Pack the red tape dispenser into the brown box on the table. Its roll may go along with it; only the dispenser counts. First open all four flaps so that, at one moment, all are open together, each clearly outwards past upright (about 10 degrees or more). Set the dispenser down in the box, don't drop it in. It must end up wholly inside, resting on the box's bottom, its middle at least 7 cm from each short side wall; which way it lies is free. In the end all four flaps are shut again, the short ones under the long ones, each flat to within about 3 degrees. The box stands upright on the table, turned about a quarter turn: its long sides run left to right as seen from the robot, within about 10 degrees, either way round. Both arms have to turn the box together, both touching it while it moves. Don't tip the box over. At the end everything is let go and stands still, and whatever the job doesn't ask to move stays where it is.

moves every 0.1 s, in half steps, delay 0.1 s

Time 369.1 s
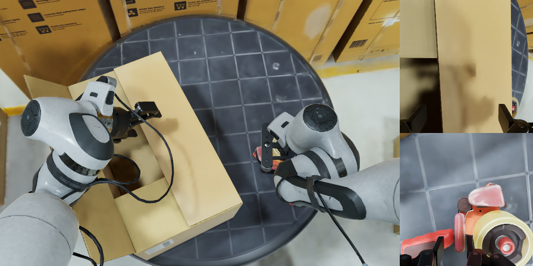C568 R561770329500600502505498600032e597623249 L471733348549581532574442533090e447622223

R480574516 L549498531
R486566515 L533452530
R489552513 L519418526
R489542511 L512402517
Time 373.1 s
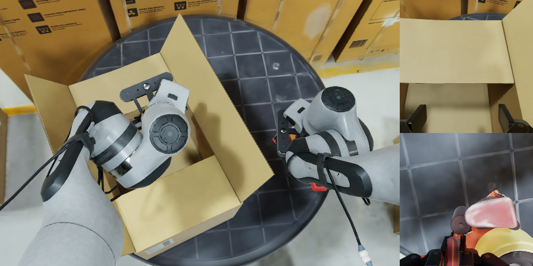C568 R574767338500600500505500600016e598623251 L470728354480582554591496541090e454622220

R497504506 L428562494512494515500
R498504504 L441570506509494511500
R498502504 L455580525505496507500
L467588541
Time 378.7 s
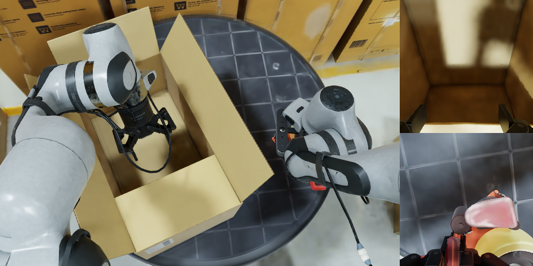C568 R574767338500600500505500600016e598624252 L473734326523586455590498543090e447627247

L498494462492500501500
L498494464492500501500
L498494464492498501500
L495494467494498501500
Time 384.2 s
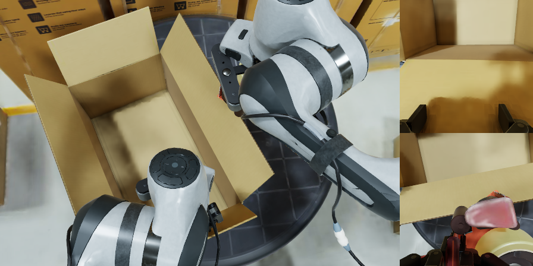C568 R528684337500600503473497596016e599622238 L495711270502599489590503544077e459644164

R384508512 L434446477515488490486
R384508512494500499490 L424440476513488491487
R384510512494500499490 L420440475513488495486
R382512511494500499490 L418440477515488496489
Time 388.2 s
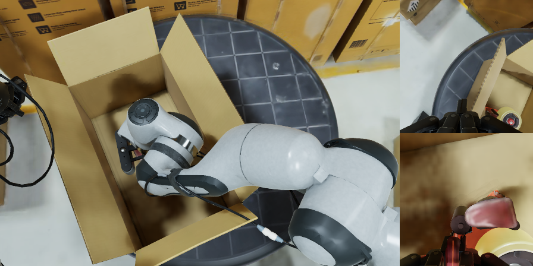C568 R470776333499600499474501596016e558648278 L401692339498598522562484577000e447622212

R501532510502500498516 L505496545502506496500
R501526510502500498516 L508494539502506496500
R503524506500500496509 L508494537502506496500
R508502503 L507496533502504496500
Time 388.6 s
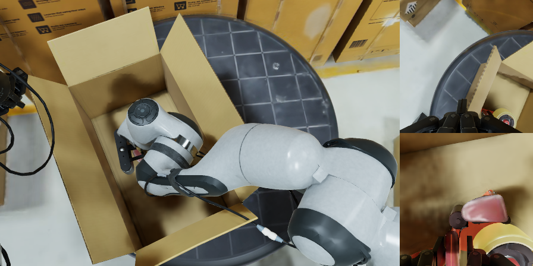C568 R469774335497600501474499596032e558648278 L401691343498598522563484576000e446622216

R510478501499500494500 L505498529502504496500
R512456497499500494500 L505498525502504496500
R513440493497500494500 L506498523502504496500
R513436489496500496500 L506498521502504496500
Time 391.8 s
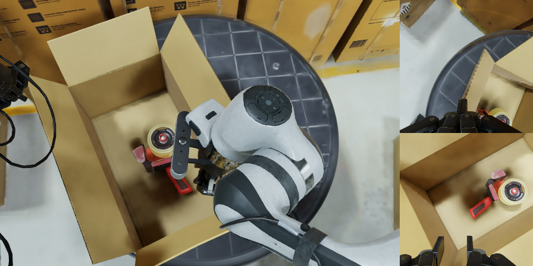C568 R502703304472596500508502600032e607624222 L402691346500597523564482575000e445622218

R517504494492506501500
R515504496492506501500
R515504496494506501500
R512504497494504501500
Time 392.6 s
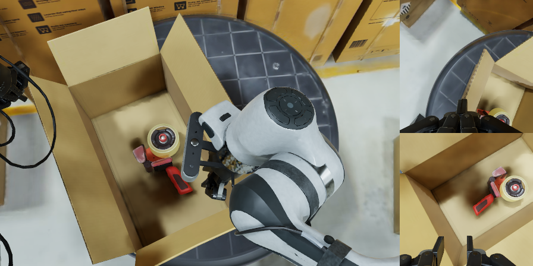C568 R505699301471596500511504599032e611625218 L402691346500597523564482575000e445622218

R502516504494504499500
R499518506494502499500
R499520506494502499500
R499520506494502499500
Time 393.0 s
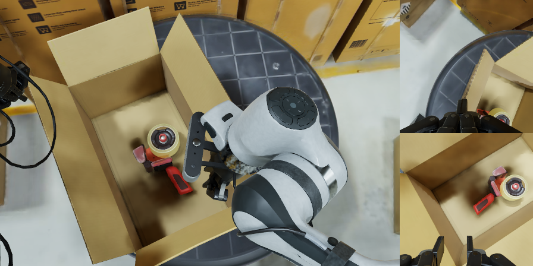C568 R505699300471596499511504599032e611625217 L402691346500597523564482575000e445622218

R499518508
R497512510
R495508510
R493504507
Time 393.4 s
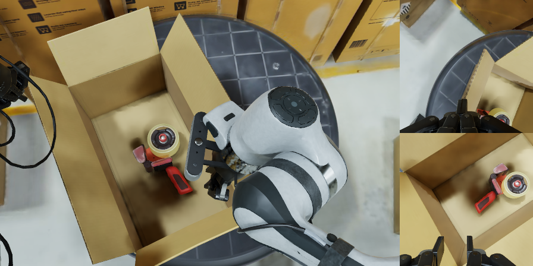C568 R506701301471596498513506599032e611625218 L402691346500597523564482575000e445622218

R491502505
R491498505
R492494503
R494494503
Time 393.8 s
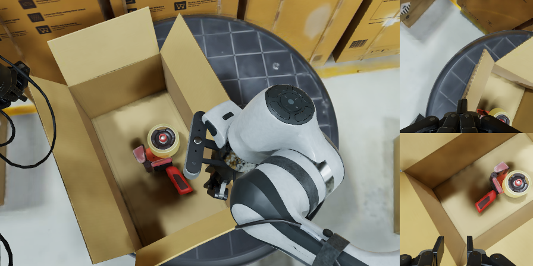C568 R506701301471596497513507599032e610625218 L402691346500597523564482575000e445622218

R496496502
hold
hold
hold
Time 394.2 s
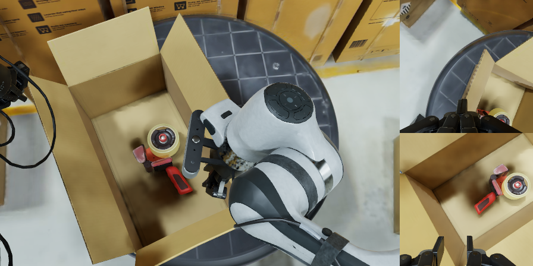C568 R505701301471596497512506599032e610625219 L402691346500597523564482575000e445622218

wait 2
R516494482500502500493 L509502527
R530488465500502500493 L517504552500502500500
R544480446498504500485 L524506577500504498500
R558474430500504500491 L526508597
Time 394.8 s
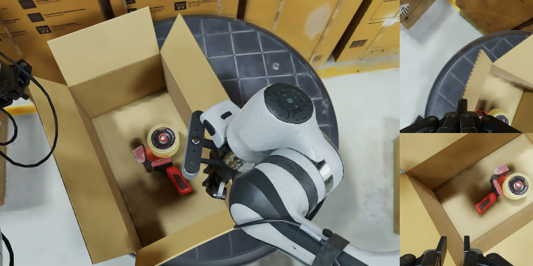C568 R506700300471596496512507599025e611625217 L404691349500597524565482574000e445622221

R567472423500506500484 L526508611498504496500
R571472419502508500492 L528508618
R571478417500508500486 L527506620498504498500
R567482417500510500493 L530506618498504498500
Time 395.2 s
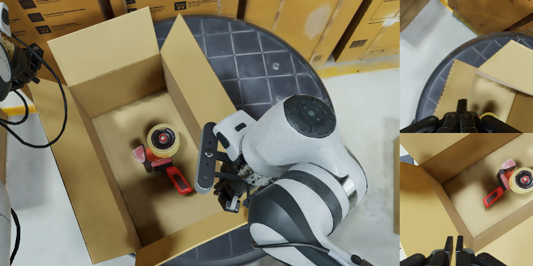C568 R513696291471596496511507599008e617629209 L408692362501597524567481572000e443623231

R564494414500510500491 L530504616498504498500
R558506412500510502500 L530504614498504496500
R554520411500508502500 L530504612
R552528411500508502500 L530506610498504496500
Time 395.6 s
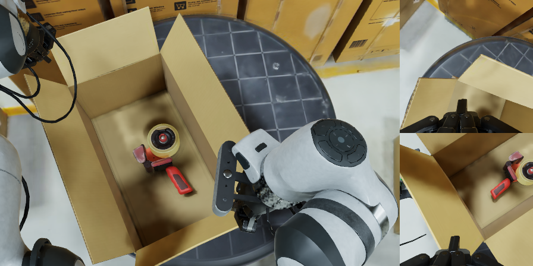C568 R520695280472596496513508599000e625636199 L412693378502597526569480570000e441627244

R549540417500506502500 L520510609496504496500
R547546421500506502500 L513516608496504498500
R534560447502506502500 L495524604
R523572472502508502500 L481532603
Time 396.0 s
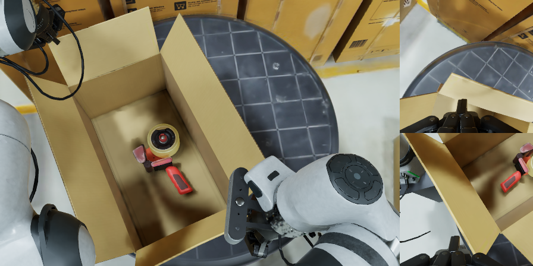C568 R524700271472596496512508599000e631641193 L414695390502596527570479568000e439632255

R506568505502508502500 L476544594494500497500
R493560527500508502500 L472552588494500497500
R481530544 L482566554
R472506555 L496574522
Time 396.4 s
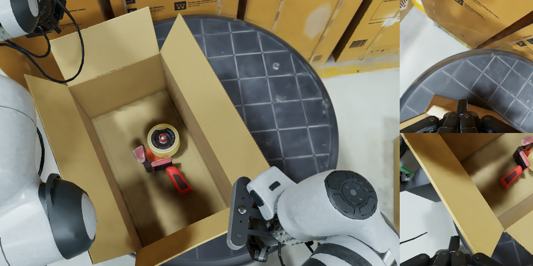C568 R524709274471596499515506599000e631642193 L410702401503597526570480569000e437638265

R467492565 L514554479
R464482575 L530528449
R461482578496498500500 L542502424
R459488578498496498500 L552484405500500498500
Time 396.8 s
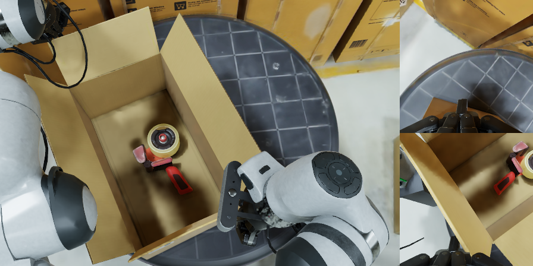C568 R519707282469595498516507599000e625635199 L411709400503597525570480569000e437638265

R457498578500494496500 L560482394498494496500
R458506576500494496500 L566490390498488496500
R458516574500494496500 L568502395499480494500
R460522574502496496500 L567512399499478494500
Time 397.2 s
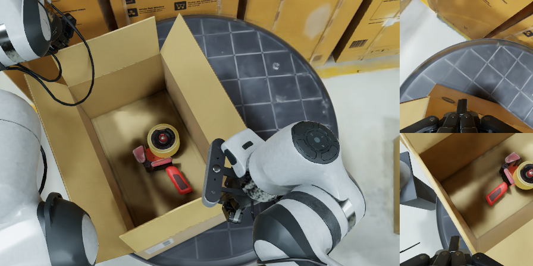C568 R511708292469595497513507599000e616629209 L419706387503597525566479572000e441631253

R462532570503496494500 L565524402497476494500
R463538566503494494500 L562532408497474494500
R465546561503494494500 L558542414499474494500
R466552557503494494500 L555550419498474496500
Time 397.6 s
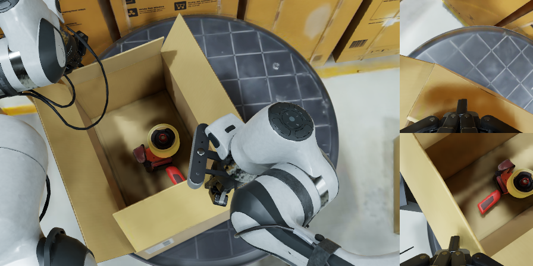C568 R504714302469595497511507599000e607624221 L429711374504597525554477581000e444626241

R469558549503494494500 L552560425498474496500
R471564543505494494500 L547566433498474496500
R474568533505494494500 L542572442498474496500
R475572525505494494500 L539576452498474496500
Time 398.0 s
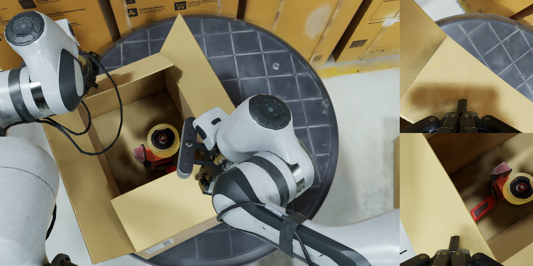C568 R500722308469595497510507599000e601623229 L435720367504597525544476587000e446624236

R482564516504494496500 L532574463498478496500
R489556511504494496500 L525570473498482496500
R495544506502496496500 L516554482498488498500
R500536500 L511542491500494500500
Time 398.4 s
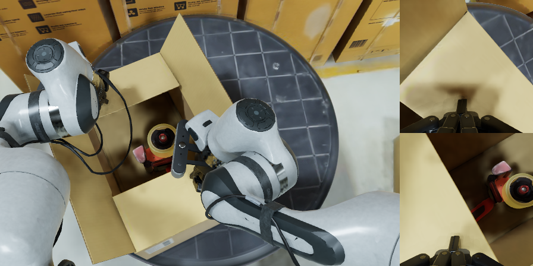C568 R497732311470595497508506599000e596622236 L438731362504597525534476591000e446624235

R500524496 L508524499
R503514494 L510514503
R515484508504494498500 L497486488498490496500
R530456521506492501500 L485462472499484492500
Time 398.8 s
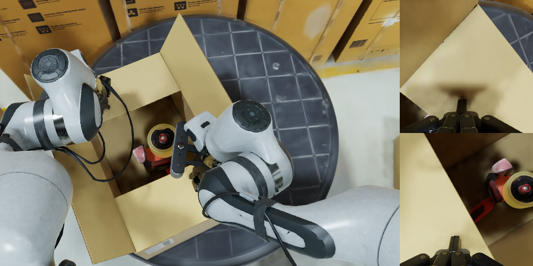C568 R497734311470595496508506599000e595622237 L438733361503597525533475591000e446624234

R550422544508490503500 L467428448498474486500
R568392556508488505500 L454400423498466480500
R582372563510486505500 L446380404498462478500
R584366561510486505500 L447372394499460476500
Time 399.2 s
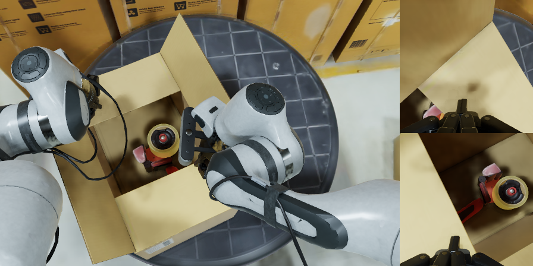C568 R503723320466594498503503600000e598622235 L431723356506596526517473595000e446623226

R584368559510486503500 L451374390501460476500
R582374557510486501500 L455378393501460476500
R577388555508486501500 L458390401501462476500
R573400552506486501500 L460398407499464476500
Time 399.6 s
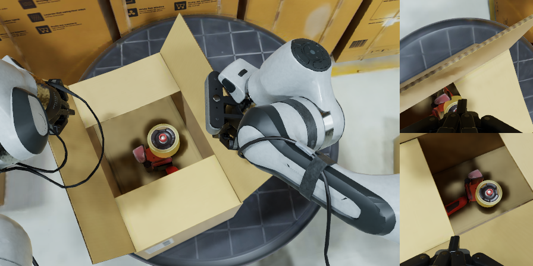C568 R514701332461592500495498600000e603622232 L421702340511595529492472596000e448623208

R577440547504490498500 L456434421498474480500
R584474541504492496500 L449464432498480484500
R589510536503496494500 L443498448499490488500
R590532528501496492500 L440522455497494492500
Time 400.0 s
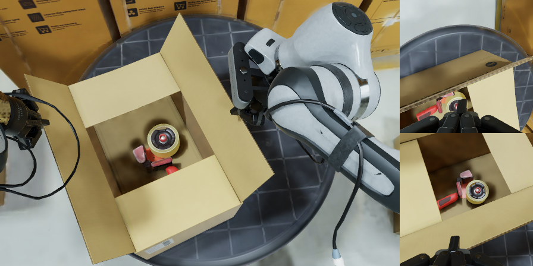C568 R524695340459591501492495600000e605622232 L412696331513594531480472594000e449624200

R573556516499498492500 L452546463499500494500
R554576506499498492500 L461560470
R515584492499498494500 L491570489
R484584480501498494500 L517574506
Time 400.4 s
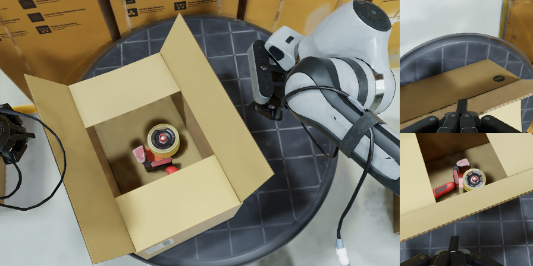C568 R532703343461592500492496600000e605622233 L405703325514594530478474594000e449624199

R453550467 L550548525
R430518454 L570522538
R417490449 L583492547
R415476447 L587476552
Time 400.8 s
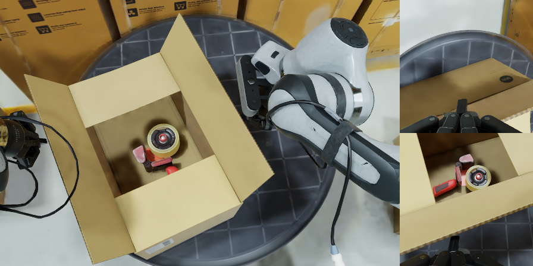C568 R524709339463593500489495599000e603622234 L412709328514594530480473594000e450624199

R415476445500502500500 L589474554498496496500
R416478443500500500500 L589474556499492494500
R418490441502498500500 L588484558499490492500
R418502441502496500500 L588494562499490492500
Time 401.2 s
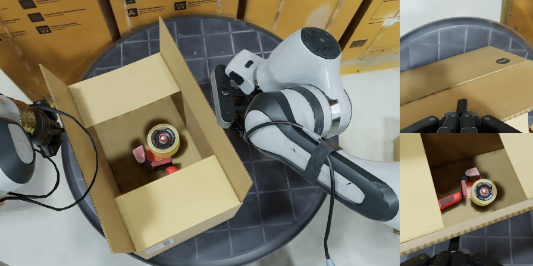C568 R510706331463593500486494599000e602622234 L426707334514594530477473593000e451624201

R420516441502496500500 L586508562497488492500
R424530443502496500500 L586520564497488492500
R429548446502496500500 L582534563495488491500
R433560447500496500500 L578544561495488491500
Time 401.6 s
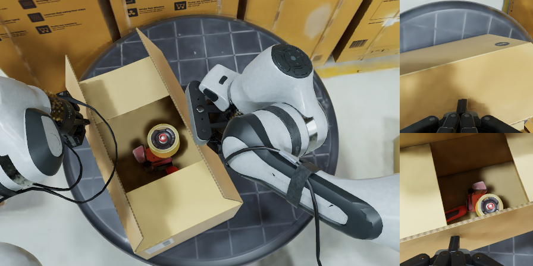C568 R499709324462593501481491598000e600622235 L438710340514594531470474592000e451623205

R443570450500496500500 L572554558495488491500
R449578454500496498500 L566562555497488492500
R460580459502496498500 L557568548497488492500
R470576465 L546568537497488492500
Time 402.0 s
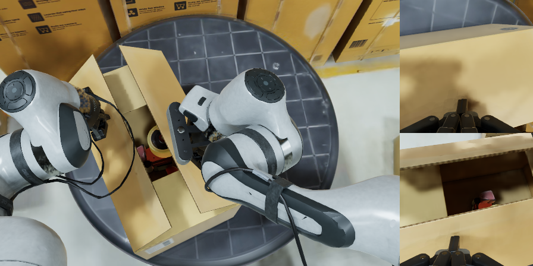C568 R492719320462593500477491597000e596622237 L445717346514594530465476591000e451623211

R479564470502498500500 L537562528497490492500
R489550475 L528552521497492492500
R494538479 L522542516499494494500
R498528482 L521534514499496494500
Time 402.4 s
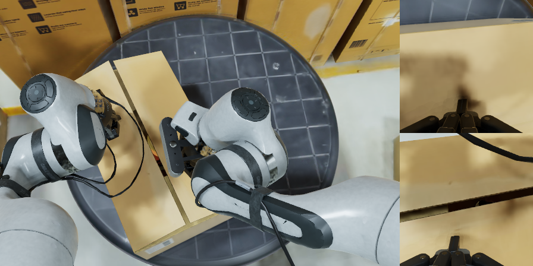C568 R489727317463593500477490597000e593623240 L448726348514594530461478589000e450622218

R498524484 L521528512498496496500
R498520484500496500500 L521524512498496496500
R498516484 L519516510
R498516484 L517518510
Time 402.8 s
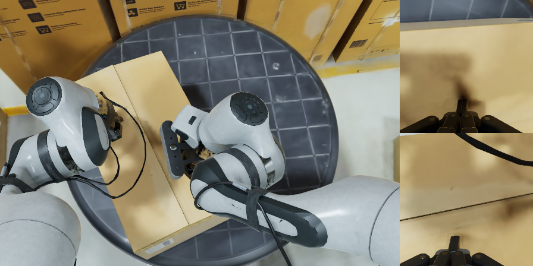C568 R489730317463593500476490597000e592623242 L449730349514594530459478589000e450622220

R498518484 L517518508
R498522484 L515522508
R498520484 L517520508
R498516484 L517516510
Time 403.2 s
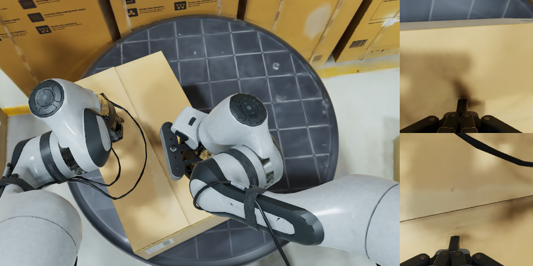C568 R489732317462593500476490597000e592623242 L449732349514594530459478588000e450622221

R500512484 L517510510
R500512484 L517506510
R500512484 L517506510
R500512484 L515506510
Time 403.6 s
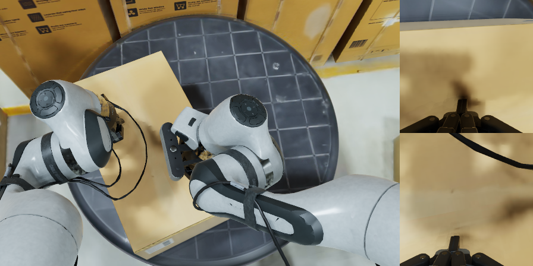C568 R488732317462593500476490596000e592623242 L449732349514594530459478588000e450622221

R502512484 L513506507
R504512484 L509506507
R504512484 L508506505
R504512484 L504506504
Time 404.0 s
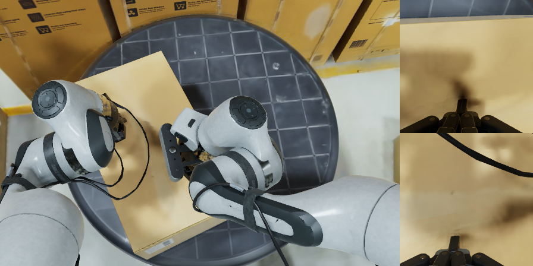C568 R488732317462592501476489596000e592623242 L451732350515594530459478588000e450622222

R504512484 L504506504
R504512484 L502506502
R504512484 L502506502
R504512484 L500506500
R504512484 L500506500
R504512484 L500506500
R504512484 L500506500
R504512484 L500506500
R504512484 L500506500
R504512484 L500506500
R519488492 L488484495
R534464500 L475464489
R554456518500496498500 L451454491
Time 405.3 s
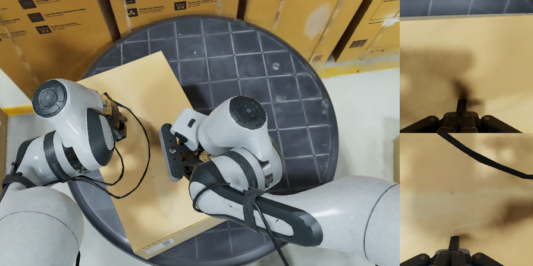C568 R488732317462592501476489596000e593623242 L451732350516594530458479588000e449622222

R573448536504492496500 L428444494500500500500
R581456553506488497500 L411450501504500502500
R586466560509486495500 L403460504504502504500
R587478566509486493500 L399472505504502504500
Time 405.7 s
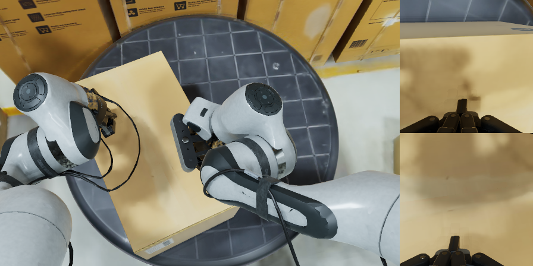C568 R499727326461592501471486595000e595622241 L440727352516594531455478587000e448622223

R585484566509486491500 L400480509504502504500
R583492565509486491500 L400484515504502504500
R580498565509484491500 L401486520504504504500
R565524553507486491500 L403486524504504504500
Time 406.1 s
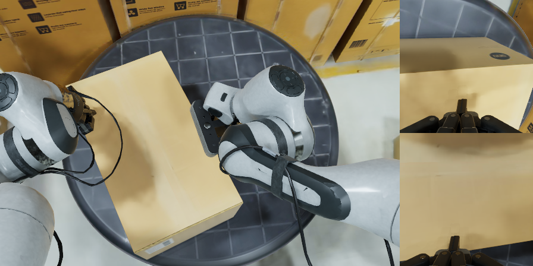C568 R508728334463593503465483592000e596622242 L428727354514593533454477586000e446622225

R550548544505490490500 L403486524
R531574528503494492500 L407496524504502502500
R516590516503496494500 L411504523
R507598507 L432528519
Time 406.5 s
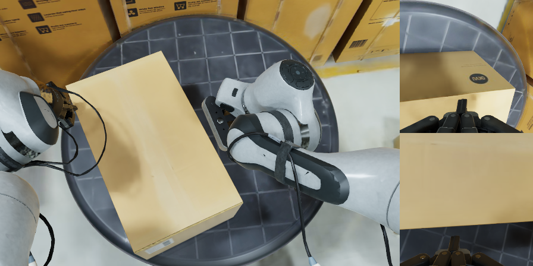C568 R514736339465594504461482590000e594623246 L415729357513593534454475585000e443623231

R502598502 L450546515504504502500
R496564500 L469534511504504502500
R494554497 L481536508504504502500
R492546497 L487530505504504502500
